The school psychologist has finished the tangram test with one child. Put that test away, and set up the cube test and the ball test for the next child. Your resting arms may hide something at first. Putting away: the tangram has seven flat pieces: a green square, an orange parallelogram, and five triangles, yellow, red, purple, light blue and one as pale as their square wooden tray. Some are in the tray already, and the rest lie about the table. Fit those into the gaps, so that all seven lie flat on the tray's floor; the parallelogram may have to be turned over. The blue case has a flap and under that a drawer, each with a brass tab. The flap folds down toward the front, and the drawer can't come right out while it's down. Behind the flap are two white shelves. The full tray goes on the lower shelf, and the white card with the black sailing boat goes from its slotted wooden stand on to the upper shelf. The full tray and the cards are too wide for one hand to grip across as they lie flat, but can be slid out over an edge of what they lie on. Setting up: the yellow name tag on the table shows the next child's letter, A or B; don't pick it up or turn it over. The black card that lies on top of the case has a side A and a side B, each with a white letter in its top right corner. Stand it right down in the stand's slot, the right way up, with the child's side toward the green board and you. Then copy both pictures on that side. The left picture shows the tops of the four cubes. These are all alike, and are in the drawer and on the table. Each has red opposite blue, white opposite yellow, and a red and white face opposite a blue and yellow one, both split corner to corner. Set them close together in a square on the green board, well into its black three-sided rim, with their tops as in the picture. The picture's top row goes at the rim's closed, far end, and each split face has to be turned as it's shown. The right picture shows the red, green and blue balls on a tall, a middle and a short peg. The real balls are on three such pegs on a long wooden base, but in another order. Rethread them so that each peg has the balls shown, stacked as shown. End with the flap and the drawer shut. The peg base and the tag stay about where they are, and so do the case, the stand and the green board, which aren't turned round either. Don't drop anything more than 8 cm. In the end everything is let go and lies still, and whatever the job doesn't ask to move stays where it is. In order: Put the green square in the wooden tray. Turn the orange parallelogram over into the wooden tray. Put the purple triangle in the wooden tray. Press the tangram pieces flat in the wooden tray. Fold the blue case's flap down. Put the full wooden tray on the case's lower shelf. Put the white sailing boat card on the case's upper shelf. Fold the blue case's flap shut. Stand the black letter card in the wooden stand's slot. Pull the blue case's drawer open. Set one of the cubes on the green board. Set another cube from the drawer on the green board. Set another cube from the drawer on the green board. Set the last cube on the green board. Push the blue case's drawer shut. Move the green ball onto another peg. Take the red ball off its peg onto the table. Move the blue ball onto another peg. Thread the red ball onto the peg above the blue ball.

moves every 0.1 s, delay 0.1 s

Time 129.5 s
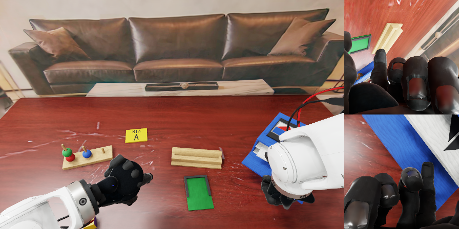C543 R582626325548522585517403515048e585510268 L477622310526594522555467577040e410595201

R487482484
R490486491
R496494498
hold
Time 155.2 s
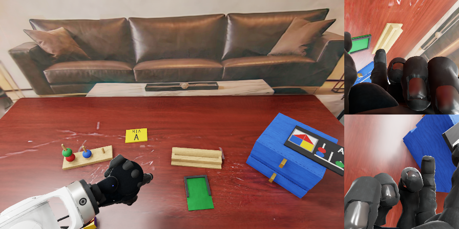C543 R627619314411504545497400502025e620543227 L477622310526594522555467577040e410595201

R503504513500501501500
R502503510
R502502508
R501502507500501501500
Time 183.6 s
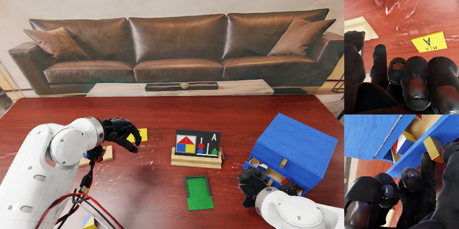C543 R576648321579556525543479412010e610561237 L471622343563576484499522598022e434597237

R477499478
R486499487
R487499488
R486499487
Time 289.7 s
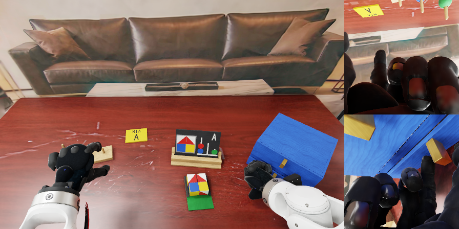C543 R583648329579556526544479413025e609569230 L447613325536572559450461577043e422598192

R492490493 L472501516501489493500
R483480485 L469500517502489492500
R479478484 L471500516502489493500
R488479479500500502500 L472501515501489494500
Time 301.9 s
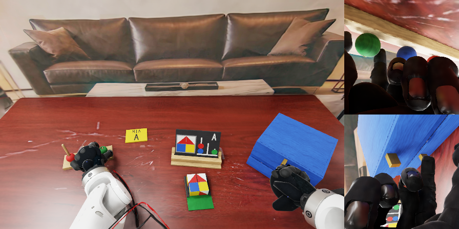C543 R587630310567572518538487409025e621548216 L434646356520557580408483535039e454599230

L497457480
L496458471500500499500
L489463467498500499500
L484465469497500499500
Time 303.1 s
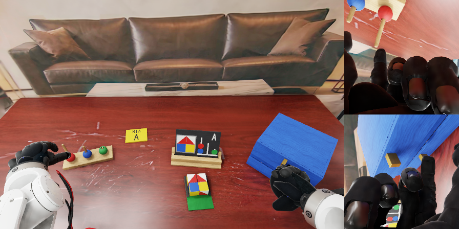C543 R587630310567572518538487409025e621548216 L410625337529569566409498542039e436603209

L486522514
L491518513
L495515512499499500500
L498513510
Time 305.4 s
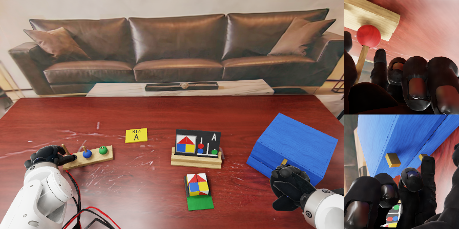C543 R587630310567572518538487409025e621548216 L405644348530570564409500543039e436602222

L501508501
L500507501
L500507501
L501506501
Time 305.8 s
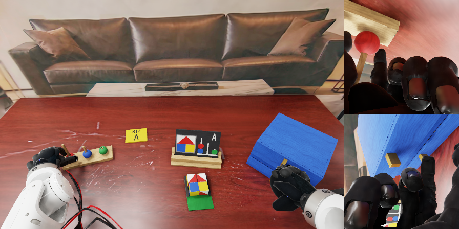C543 R587630310567572518538487409025e621548216 L406647348531571564410501543039e436602223

L501504501
hold
hold
hold
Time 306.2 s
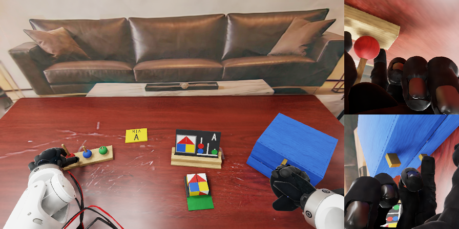C543 R587630310567572518538487409025e621548216 L406648349531571564410501543039e436601223

hold
L500500500500500500469
L500500500500500500469
L500500500500500500486
L500500500500500500486
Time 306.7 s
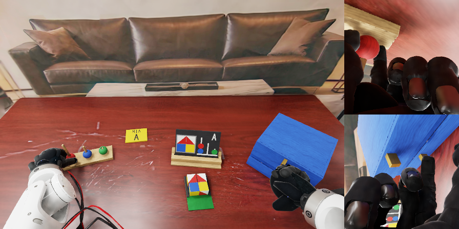C543 R587630310567572518538487409025e621548216 L406648349531571564410501543027e436601223

L500500500500500500486
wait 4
L500489500
L500478500
L499467501
L499464500
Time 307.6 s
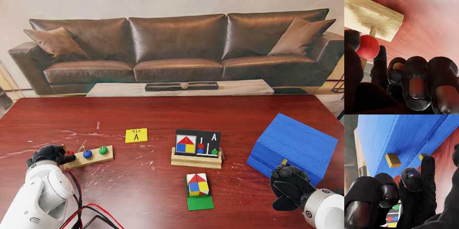C543 R587630310567572518538487409025e621548216 L406643349531571563409502542027e436602223

L499461500
L499461500
L502465498
L506470496
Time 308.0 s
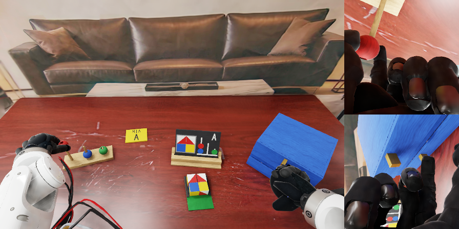C543 R587630310567572518538487409025e621548216 L406628349531571563409502542027e433602221

L518484488
L527494482
L531507480
L528512481
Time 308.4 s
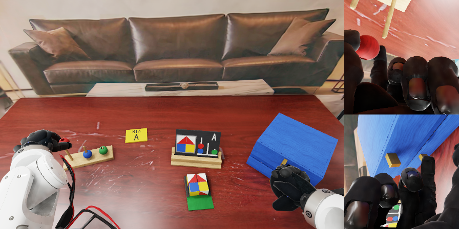C543 R587630310567572518538487409025e621548216 L413622344530571564409500542027e435602217

L523519484
L519524486
L517529487
L516531488e519500487
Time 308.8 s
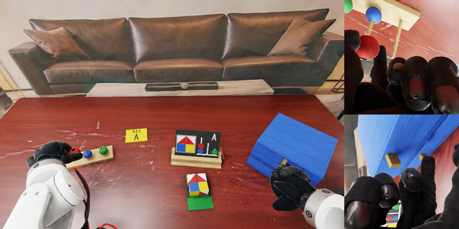C543 R587630310567572518538487409025e621548216 L421629339530570565409500542027e440603211

L515529489e518500489
L513525490
L510521491
L506513494
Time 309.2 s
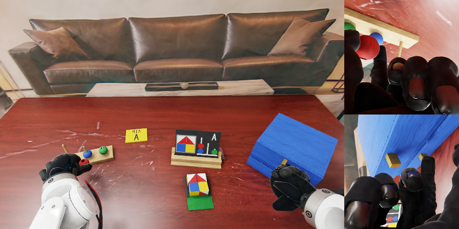C543 R587630310567572518538487409025e621548216 L427638336530570564409500542027e446603208

L505510495
L505509496
L506511496
L505509496
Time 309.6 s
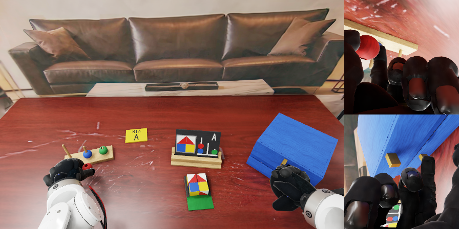C543 R587630310567572518538487409025e621548216 L428643334530570564409501542027e447603206

L505508497
L505508497
L505508496
L504507496
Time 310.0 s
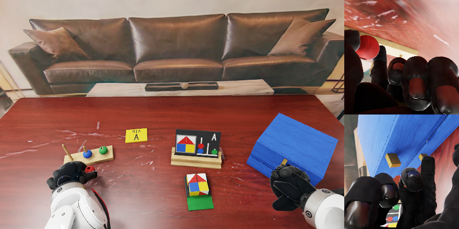C543 R587630310567572518538487409025e621548216 L430645333530570564409501542027e448603206

L502505498
L501502499
hold
hold
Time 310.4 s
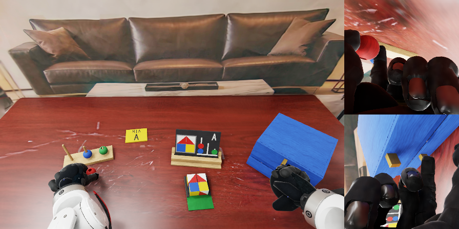C543 R587630310567572518538487409025e621548216 L430646333531571564409501542027e449603206

hold
L501503499500501501490
L500506499
L499507499
L499508499
L499508500
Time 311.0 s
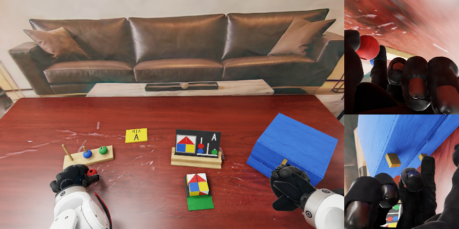C543 R587630310567572518538487409025e621548216 L431648332531571564410500543027e449603206

L499506500
L499505501
L499506501
L500506500
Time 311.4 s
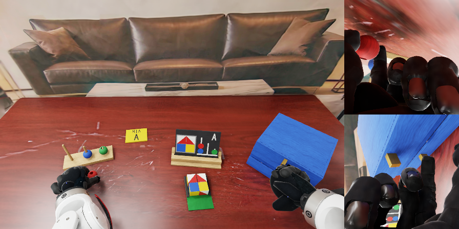C543 R587630310567572518538487409025e621548216 L430651332531571563410500543027e449603206

L500503500
hold
hold
hold
L500500501501500500519
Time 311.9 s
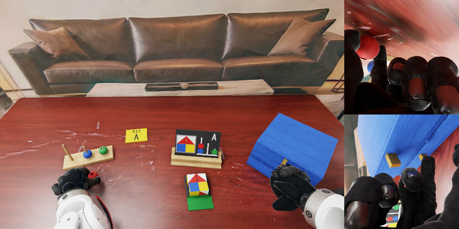C543 R587630310567572518538487409025e621548216 L431652332531571563410500543027e449603206

L500500501501500500519
L500501500500500500512
hold
hold
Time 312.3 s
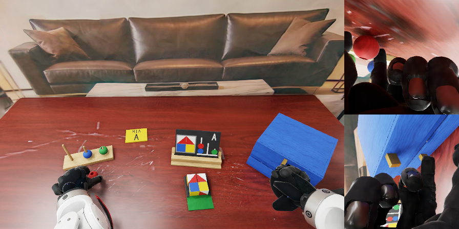C543 R587630310567572518538487409025e621548216 L431652333531571564410500543039e449603206

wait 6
L497481499
L495462498501499499500
L489462511505496499500
L486475522506494498500
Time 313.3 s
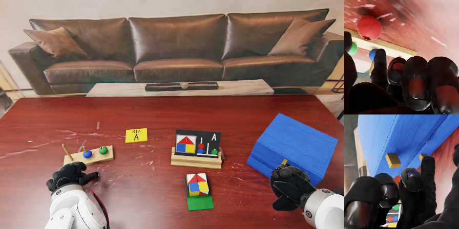C543 R587630310567572518538487409025e621548216 L429643333530570565409500542040e448603206

L486482527506493498500
L491487520505495499500
L494498516504496498500
L493505515503496498500
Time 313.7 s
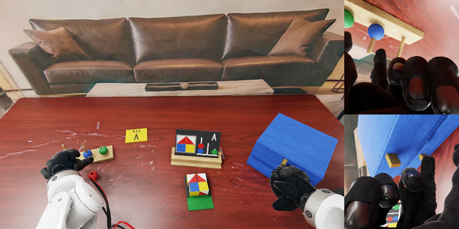C543 R587630310567572518538487409025e621548216 L424637341526564573406499535040e450603213

L493505515503496499500
L495503513503497499500
L497503510502498499500
L497503508501498499500
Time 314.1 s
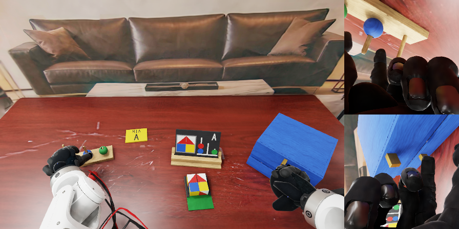C543 R587630310567572518538487409025e621548216 L421639346524560576405499530040e451602219

L497502507501498499500
L497502507
L497502507502499499500
L497502507
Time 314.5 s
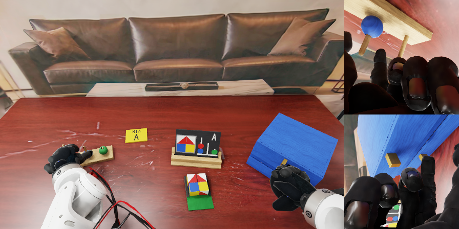C543 R587630310567572518538487409025e621548216 L420640349523558578404500528040e452601222

L499501504
L500500501
hold
hold
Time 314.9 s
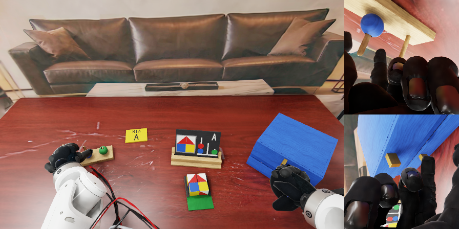C543 R587630310567572518538487409025e621548216 L420640351522557579404500527040e452601224

hold
L500507502
L501512503
L502513503
L502507503
L501506502
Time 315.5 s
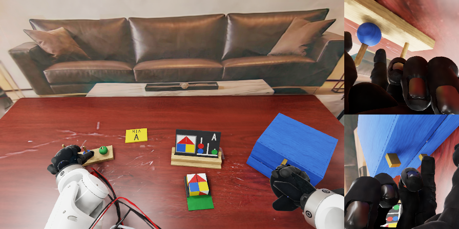C543 R587630310567572518538487409025e621548216 L420644351522558579404500527040e452601225

L501506502
L501507502500499500500
L501507503
L502507503
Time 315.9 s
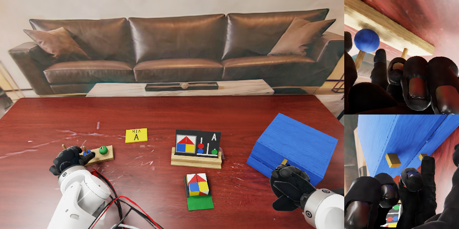C543 R587630310567572518538487409025e621548216 L420647352522557579404500527040e452600227

L501506502
L501503501
hold
hold
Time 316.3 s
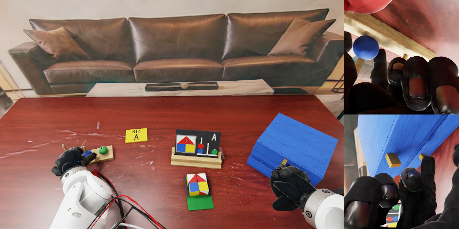C543 R587630310567572518538487409025e621548216 L420648353522557579404500527040e452600228

hold
L500500501500500500468
L500500501500500500468
L500500500500500500486
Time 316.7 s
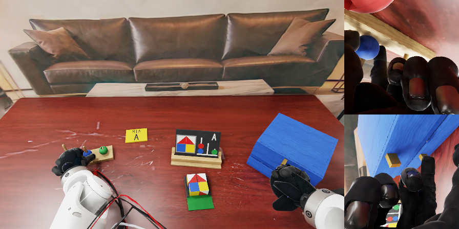C543 R587630310567572518538487409025e621548216 L420648353522557579404500527027e453600228

L500500500500500500486
L500500500500500500486
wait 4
L500490500
L500479500
L500469500
L500465500
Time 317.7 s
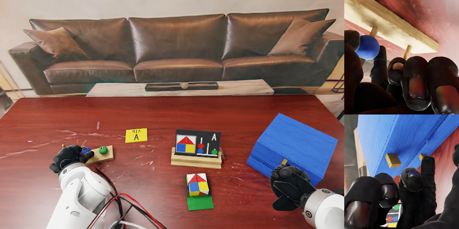C543 R587630310567572518538487409025e621548216 L420643353522558579404500527027e452600227

L500463500
L499462500
L496466499
L493469498
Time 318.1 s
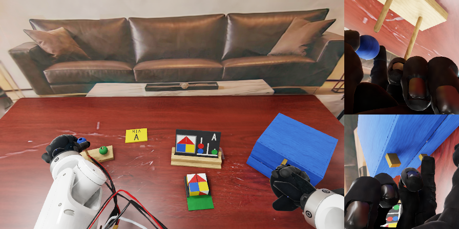C543 R587630310567572518538487409025e621548216 L420629353522558579404501527027e451601225

L484482495501502501490
L479492494501503501490
L477500492499502501490
L485499495
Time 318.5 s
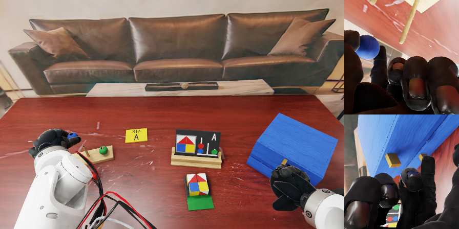C543 R587630310567572518538487409025e621548216 L415623351524557578404500529027e447602222

L488500497500502500490
L490501497
L488502496500502501490
L491502497
